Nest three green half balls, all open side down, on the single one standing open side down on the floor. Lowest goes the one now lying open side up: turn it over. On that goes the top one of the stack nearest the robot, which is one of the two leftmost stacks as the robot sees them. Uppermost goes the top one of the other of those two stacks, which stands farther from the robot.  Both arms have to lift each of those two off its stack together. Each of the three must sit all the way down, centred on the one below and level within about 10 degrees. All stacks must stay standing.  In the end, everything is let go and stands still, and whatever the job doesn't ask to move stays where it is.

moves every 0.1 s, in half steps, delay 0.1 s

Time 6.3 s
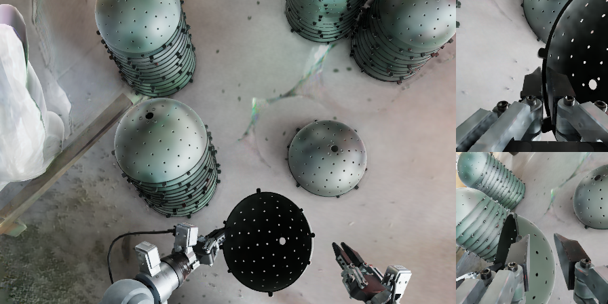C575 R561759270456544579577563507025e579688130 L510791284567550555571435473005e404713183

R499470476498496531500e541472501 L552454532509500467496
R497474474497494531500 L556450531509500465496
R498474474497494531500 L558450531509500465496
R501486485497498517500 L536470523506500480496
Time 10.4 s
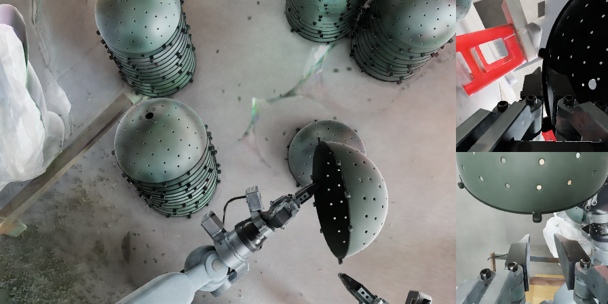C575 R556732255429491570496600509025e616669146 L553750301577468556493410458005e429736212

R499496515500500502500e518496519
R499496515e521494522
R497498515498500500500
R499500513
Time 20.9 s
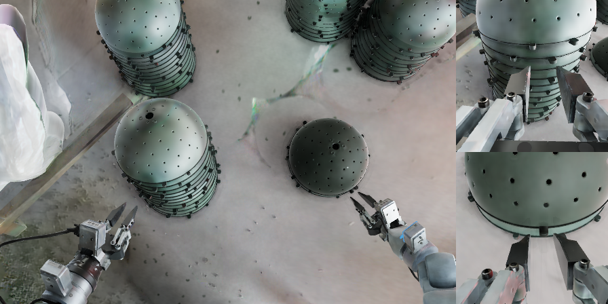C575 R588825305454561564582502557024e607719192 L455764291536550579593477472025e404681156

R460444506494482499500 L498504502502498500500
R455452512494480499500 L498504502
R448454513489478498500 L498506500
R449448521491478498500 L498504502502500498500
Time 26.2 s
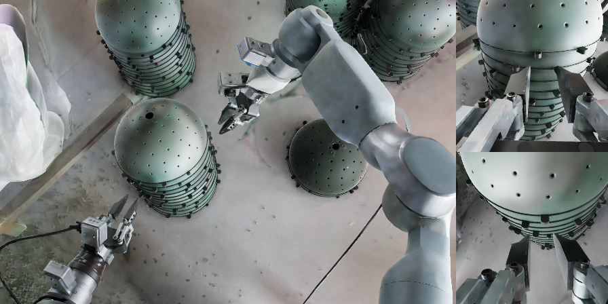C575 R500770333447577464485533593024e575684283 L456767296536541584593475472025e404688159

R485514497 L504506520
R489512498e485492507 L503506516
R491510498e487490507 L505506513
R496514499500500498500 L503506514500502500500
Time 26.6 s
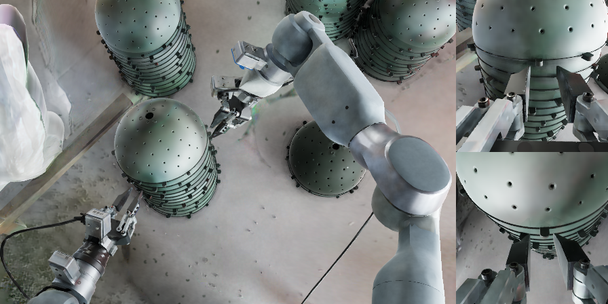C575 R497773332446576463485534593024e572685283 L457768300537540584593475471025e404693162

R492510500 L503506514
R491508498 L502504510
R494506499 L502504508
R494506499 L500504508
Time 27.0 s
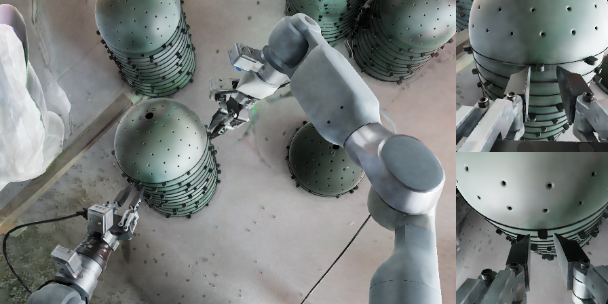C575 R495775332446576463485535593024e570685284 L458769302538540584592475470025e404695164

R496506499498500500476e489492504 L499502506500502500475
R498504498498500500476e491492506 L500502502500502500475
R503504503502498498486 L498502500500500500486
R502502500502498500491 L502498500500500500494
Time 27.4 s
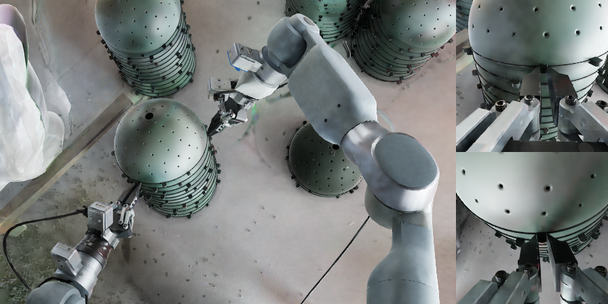C575 R494775332445575463485535592009e569684284 L458769303538540584592475470007e404696165

R502502500500500500491 L502498500500500500494
R502502500500500500491 L502500500500500500494
L502500500
L500498500
L500500500
L502500500
R499486504502502500491 L497484507502502500494
R497470507502504500491 L492470512502504500494
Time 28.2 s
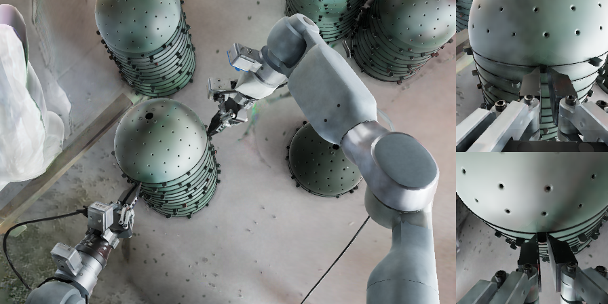C575 R495775332445575463486535593009e570683284 L458769303538540583592475470007e402695165

R493440514504506501491 L487442523506508501494
R488420521506510501491 L480426531506510501494
R506400517509514502491 L491412535510516500494
R523390511513518501491 L505402534513520501494
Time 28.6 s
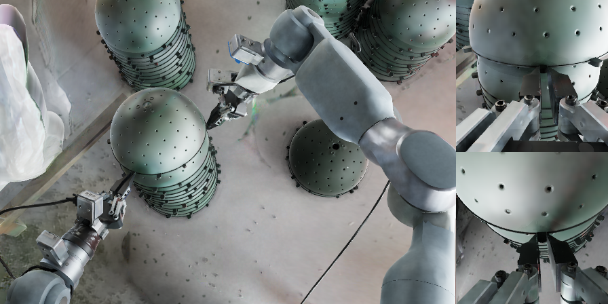C575 R495762334443576469493533594009e581678282 L456756308545536582589475462007e397692168

R542416495513516501491 L528430518511518502494
R552444485513512501491e598460461 L540460504509514502494
R559462477508514500491e590464454 L546476496508514500494
R536474486506508499491 L529484500506510499494
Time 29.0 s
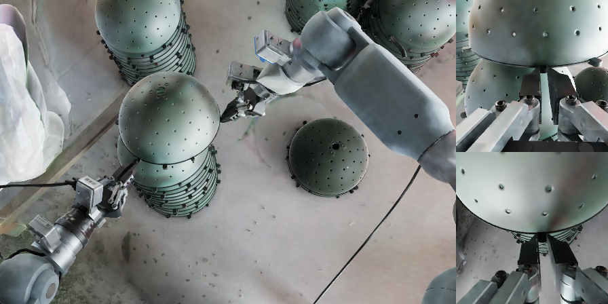C575 R505750332440578482505526596009e600672275 L463745310554531578584479450007e392691172

R538482486506506499491 L532492497504508499494
R551484481506510501491 L544494495504510501494
R564482474506512501491 L556492492506512501494
R539488483504508501491e543478464 L534496495504506499494
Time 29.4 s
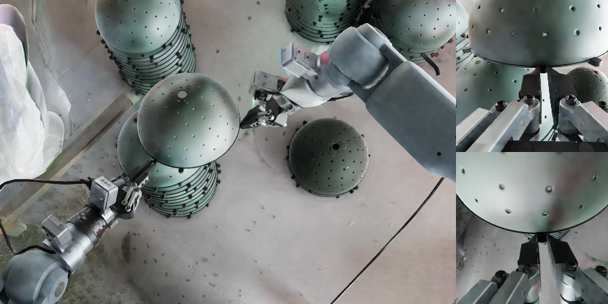C575 R514748328439578487510523597009e611669268 L471744309559529575580481444007e391693174

R539488483504508501491e540476465 L534496495504506499494
R553484480508510498491 L548494494506510501494
R566484474506512501491 L558492492506512499494
R540486485504506501491 L536494496504506499494
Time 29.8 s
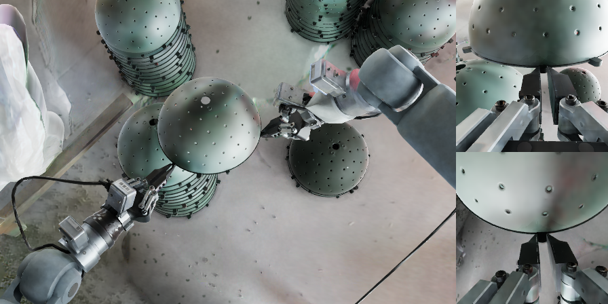C575 R526746322438579495518520596009e622666256 L482743307565527571576483437007e392696177

R540490485506508501491 L532496497504506499518
R553490480508510498491 L540498497506508501518
R564488472506512501491e542476430 L548498496506510501514
R531486481505506503491e524476460 L530500498502506500500
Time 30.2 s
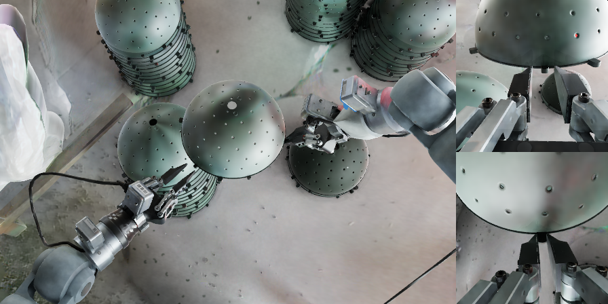C575 R537745319439579503525516596009e630664244 L490743305569524568572485432024e392699179

R537494482504506501491 L498498492
R548498477506510501491 L478496484
R564504474506514501491 L473494479
R535502480502506502491 L483496485
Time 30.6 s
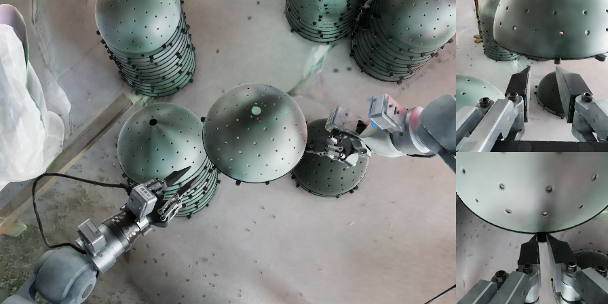C575 R549746315439579511532512594009e635661233 L489742303570524568571485432024e391697179

R534510485502506502491 L482490492
R546518484506510501491 L478482492
R563528480506514499491 L476478493
R532516485502506502491 L483486496
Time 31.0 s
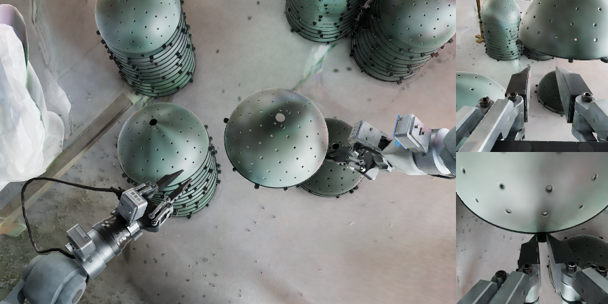C575 R559750312441578518539509592009e638660223 L485739301570524568571485432024e389693176

R527524490502506502491 L487488499
R538536494506508501491 L488486501
R553550491504512501491 L488482503
R531530493502508502491 L490490502
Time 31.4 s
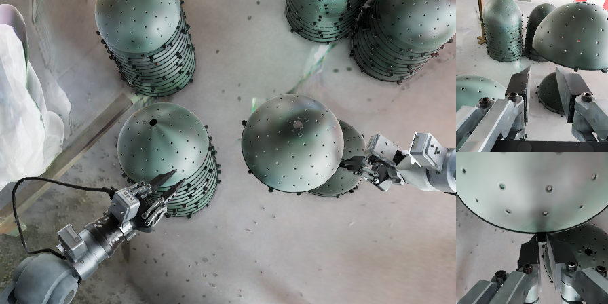C575 R565756310441578523543506590009e639661217 L483736301570524568571485432024e388690175

R526534498502506500491 L496496499
R528546504504506501491
R537562500502508502491
R520538500
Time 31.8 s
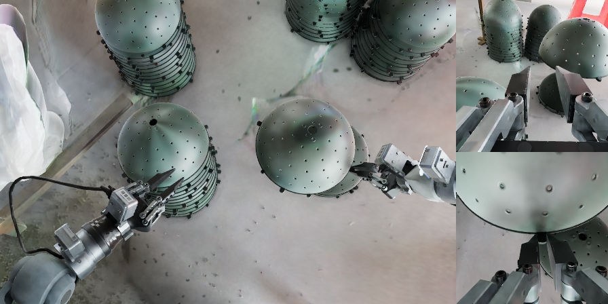C575 R572765310442577528547504588009e639662215 L483735301570524568571485432024e388689175

R515538505502506500491
R517550513504506501491
R526568505502506502491
R517542504e495526503
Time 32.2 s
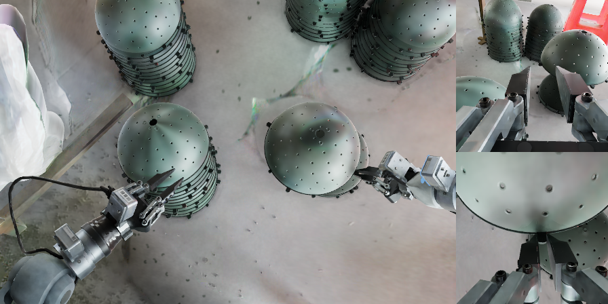C575 R577776311443576532551502586009e639665216 L482735301570524568571485432024e388689175

R515540505500506500491e495528503
R517548515502506502491
R521558512502506502491
R516538509
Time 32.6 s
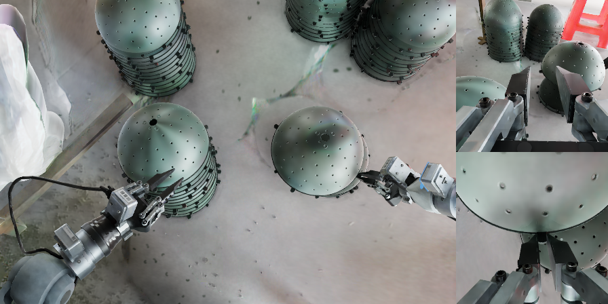C575 R582788312445576535554501584009e637671218 L482735301570524568571485432024e388689175

R511532506502504500491
R510528510
R507530505500504502491
R508522507
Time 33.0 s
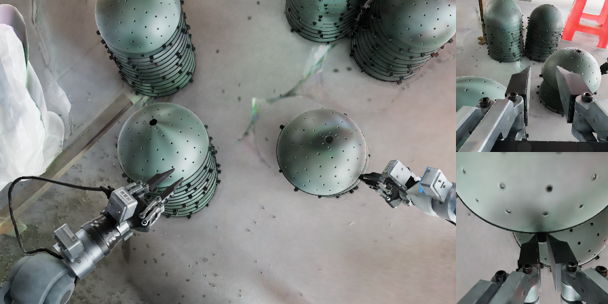C575 R584794312446576537556500583009e636674220 L482735301570524568571485432024e388689175

R505518505
R504512507502502500491
R501510506
R499510506
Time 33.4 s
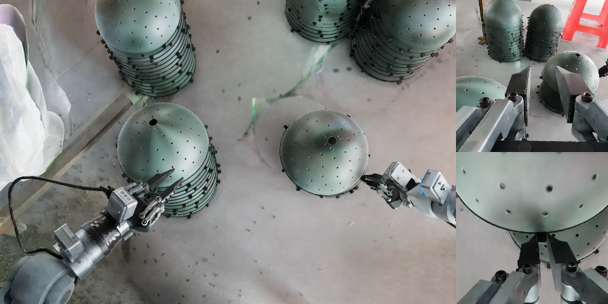C575 R586798313447576538557499582009e635676222 L482735301570524568572485432024e388689175

R501510506
R501510506502502502491
R499504504
R495500505
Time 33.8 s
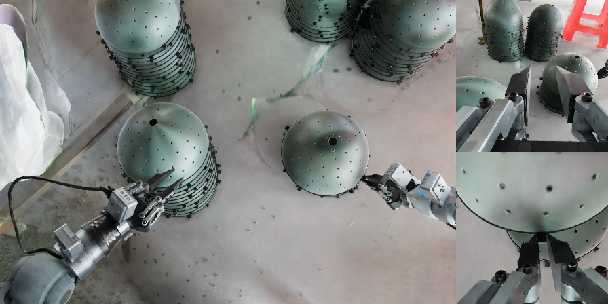C575 R587801312447575539558499582009e635677222 L482735301570524568572485432024e388689175

R495496507
R495494507
R495494507
R495494507
R495496505
R497496505
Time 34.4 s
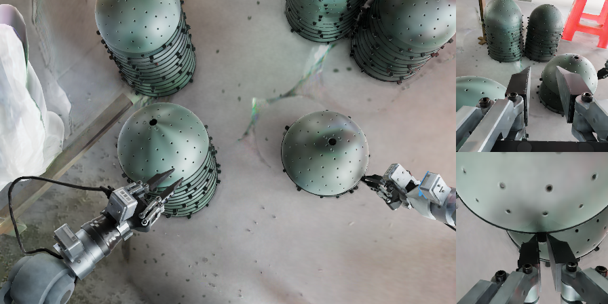C575 R587801313447575539558499582009e635678223 L482735301570524568572485432024e388689175

R497496505
R499496504
hold
hold
hold
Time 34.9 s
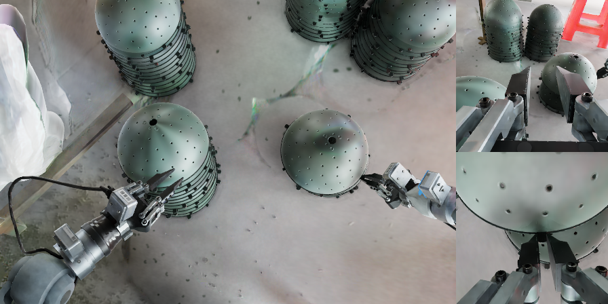C575 R587800313446575539558499582009e634678223 L482735301570524568572485432024e388689175

hold
R511526506
R523554511
R532572507
R535572503
R531564502
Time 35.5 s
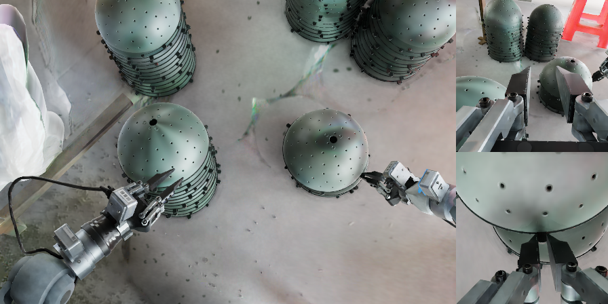C575 R590810317445574540557498582009e630685229 L482735301570524568572485432024e388689175

R524554499
R520544498
R516538497
R513532495e482528502
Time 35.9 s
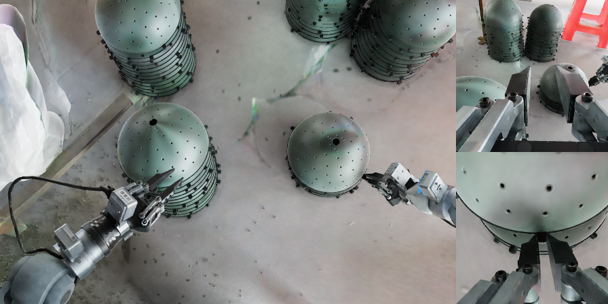C575 R593819318446574539558499582009e626691232 L482735301570524568572485432024e388689175

R509526496e485526499
R507516496
R505514497
R505518495
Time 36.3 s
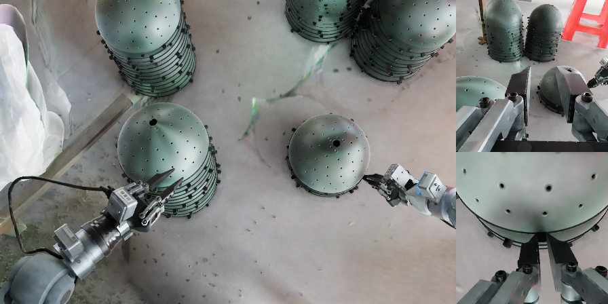C575 R594822318446575539558499582009e624695233 L482735301570524568572485432024e388689175

R503520495
R503520495
R503516495
R503510495
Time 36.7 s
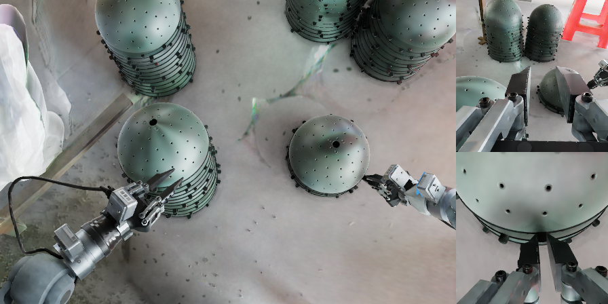C575 R595824318446574539558498582009e622697234 L482735301570524568572485432024e388689175

R503506493
R501506494
R501506494
R503506493
R501506496
R501504496
R501504496
R501504496
R501502496
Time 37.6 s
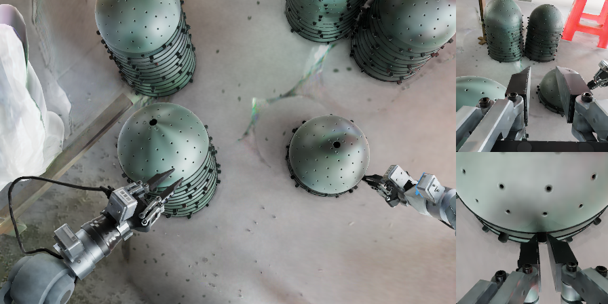C575 R595825318446575539558499581009e621697235 L482735301570524568572485432024e389690174

R501502496
R501502496
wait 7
Le521514485
Le545528470
L499498504e556534466
L499498504e560536467
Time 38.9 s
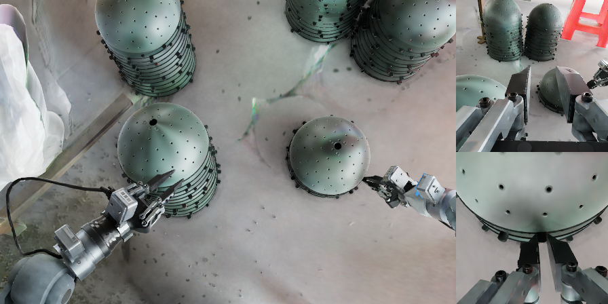C575 R595825318446575539558499582009e621698234 L483735301570524567571485432024e394693171

Le568538465
Le576540465
Le583540466
Le587540469
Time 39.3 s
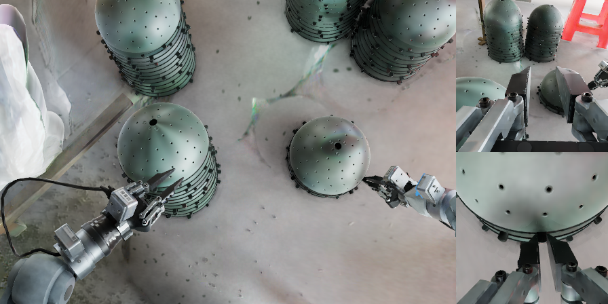C575 R595825318446575539558499582009e621698234 L483735301570524568571485431024e403697167

Le590540472
Le593538476
Le594538482
Le597536485
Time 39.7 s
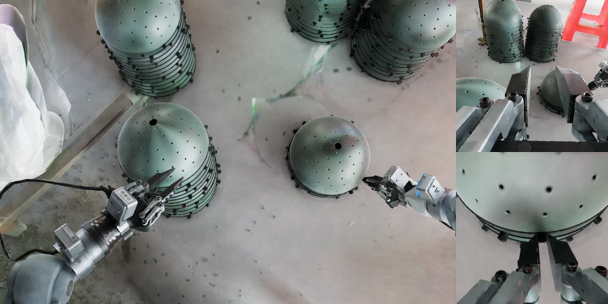C575 R595825318446575539558499582009e621698234 L482735301570524568571486431024e417704162

Le598536489
Le593532494
hold
hold
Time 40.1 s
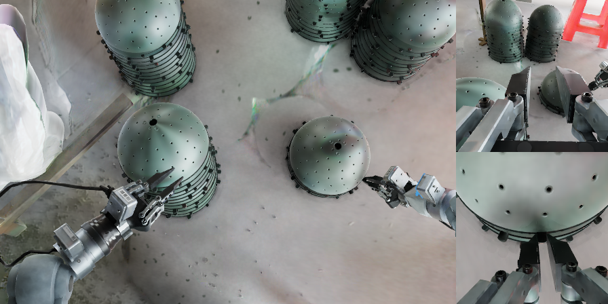C575 R595825318446575539558499582009e621698234 L482735302569524568572486432024e428708161

L501504496
hold
hold
hold
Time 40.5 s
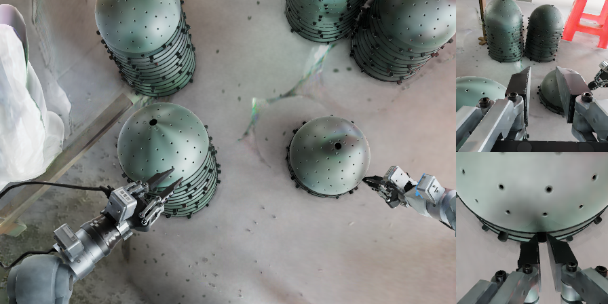C575 R595825318446575539558499582009e621698234 L482735301570524568572485432024e431709161

hold
hold
hold
hold
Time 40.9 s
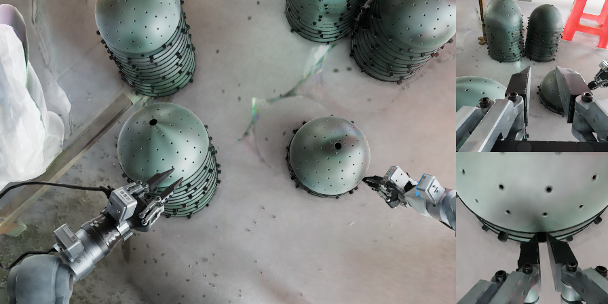C575 R595825318446575539558499582009e622697234 L482735301570524568572485432024e432709161

hold
R500500502500500502515 L504504511503496505500
R500500502500500502515 L511508522505494513500
R515482493502502500513 L522502534506490517500e466502513
R527462484 L525502542509488521500e455506518
R515442493504502501500 L532506534509492523500
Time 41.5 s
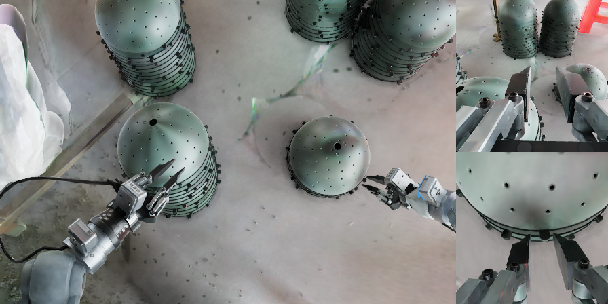C575 R598822315446575539558499581023e624695232 L484738308560531574578498438024e430711163

R486432511507500503500 L530504535506492519500
R471436516507498505500 L525498529505492513500e467514528
R466440522507500503500 L522496528507492513500e452512533
R462440524507502503500 L524504526506494517500
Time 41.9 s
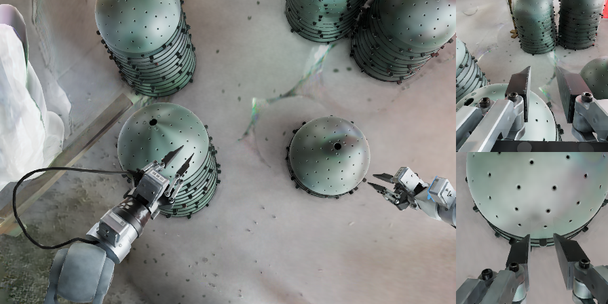C575 R596812315446573542559497581023e630688227 L487740315550535579582510443024e426714168

R451434531509500504500 L526504527506492517500
R453438530509500502500 L523504532507492515500e479528545
R453440530509500502500e510488481 L523506532505492515500e469530556
R451438531509500502500e506492482 L521510532504492520500
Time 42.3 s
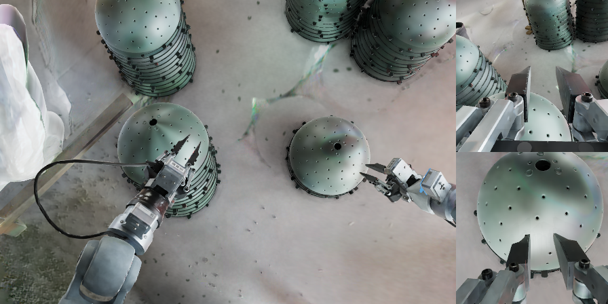C575 R586800321446570546559493580023e633682223 L490742322538538584583525451024e423720177

R447446532507502505500 L519508539504492518500
R444452533507500505500 L512510545503492516500e505538562
R444454536509500502500 L507512550503492516500e502536567
R441456539509502502500 L497514552499494516500
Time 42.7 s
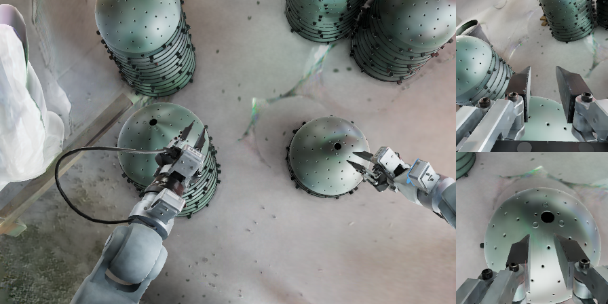C575 R576791326445568549560491579023e633682222 L491745331527541587582538457024e424726188

R437462538507500503500 L485514556497496513500
R437464538507500503500 L478512560498496511500
R439468542509502502500 L465514557495496507500
R437472540507502503500 L460514552493498504500
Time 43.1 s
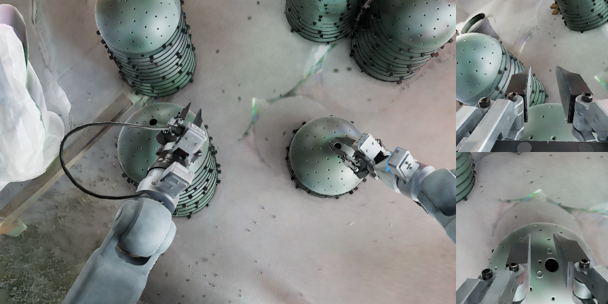C575 R565785332445565552561488578023e632683225 L488748341521545587581542458024e426731199

R435474539507500503500 L452510551493498504500
R435474542507500503500e480530521 L449510548490500500500e542518526
R437480540506500501500e478534521 L446510546489500496500
R435484539507502503500 L441506547491498496500
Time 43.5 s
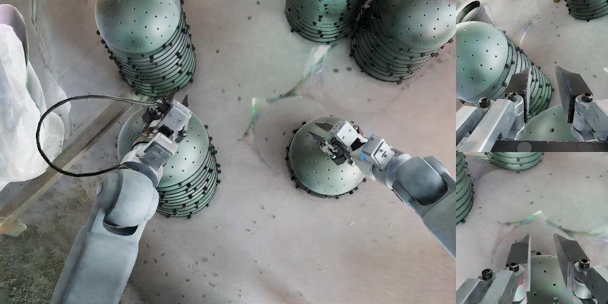C575 R553781340445563555561485578023e629687230 L479751350522551583580539455024e429734206

R437488538505502503500 L442508543489500496500
R437490538505500503500 L442508543489502494500
R439490542507502503500 L442508543489500494500
R442490543506502501500 L437510542489500496500
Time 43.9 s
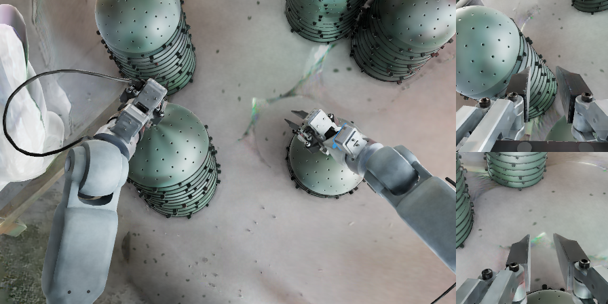C575 R538779348445559558562483576023e623693237 L467753359525558577580532450024e431736217

R439492542 L444508543488502492500e485500556
R440490544504502501500 L440508544489502494500
R440490546507502503500e459534527 L440508544489502496500
R439492542506502501500e456536526 L441512541489502496500
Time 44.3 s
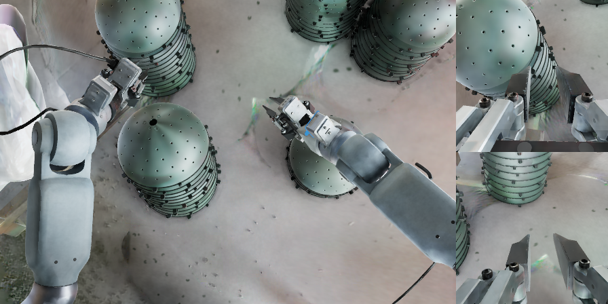C575 R524777355445557561562480576023e616698244 L457755367530563571581523445024e427736228

R441496539504502501500 L441514541489502496500
R439496540505502503500 L443520539487504497500
R444496543504502501500 L443522539485506497500
R444494543504502501500 L443522539485506497500e484480567
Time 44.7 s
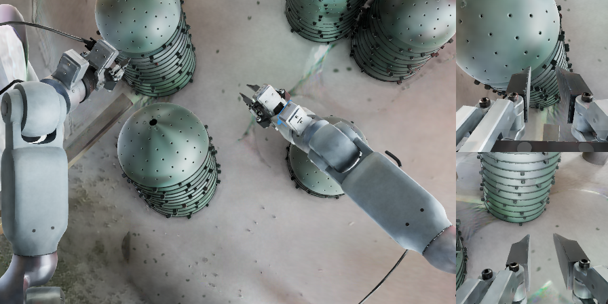C575 R511777362445555562563479575023e607703250 L446758375535569564579515441024e421732240

R442492543506502501500 L446528536485508499500e490480568
R441494541506502501500 L452532535485510499500
R441494541 L446536532486510501500
R444496543504502501500e440520527 L453542528484512501500
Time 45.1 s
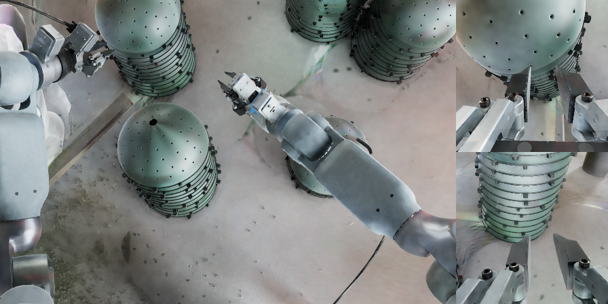C575 R498776370445553565564477573023e596707257 L436764381540574554574508434024e416726254

R444496545506502501500e438520524 L458548523484514503500
R449500538 L461546521486514503500
R469500525502504502500 L474532512490508502500
R476496523 L481526506492506502500
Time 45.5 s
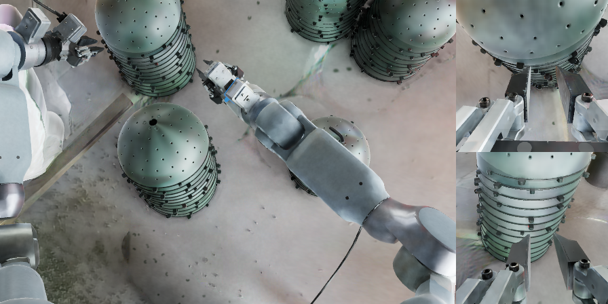C575 R487775376445550567564475572023e586709262 L429772386543579543568503427024e412719265

R476498523 L487526505493510504500
R472496520502500502500 L485524505493508504500
R482496520 L489518504495506503500
R487500517 L488516503497504503500e483478514
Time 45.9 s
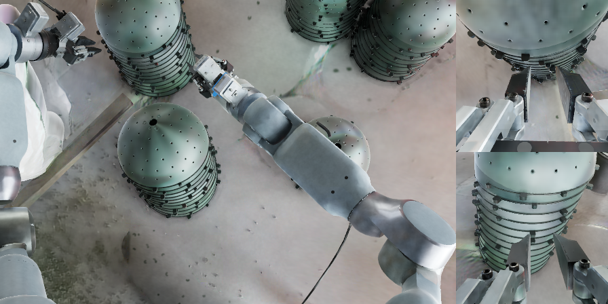C575 R483775379445549568565474572023e581710264 L428776386544582538564501423024e411715270

R487498515 L490512502497504503500e482480512
R486496511502500500500 L485514499497504505500
R488498511 L492512502498504500500
R488498511 L490512500496504501500
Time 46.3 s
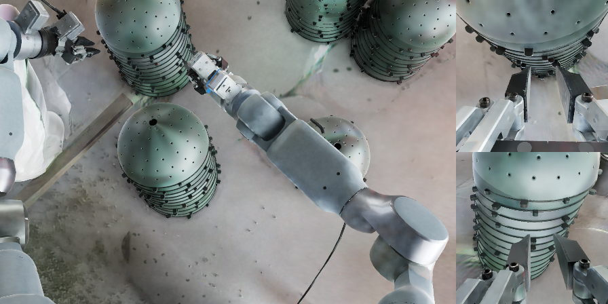C575 R480775381445549568565474571023e577710265 L426779387544583535562500421024e409712273

R490498510502502500500 L490510500
R493498508 L494504501
R499500504 L496502499e490492500
R503502503 L496500501e490492500
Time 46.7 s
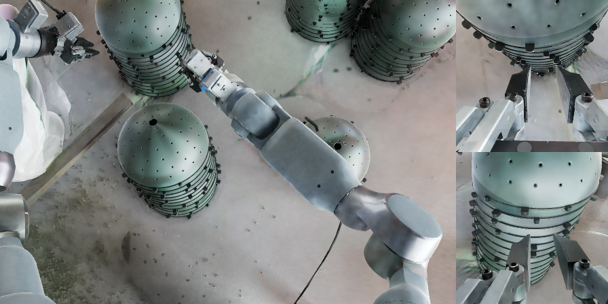C575 R478774382446548569565473571023e576710266 L426780387545583533561499421024e409710275

L492502500
hold
hold
hold
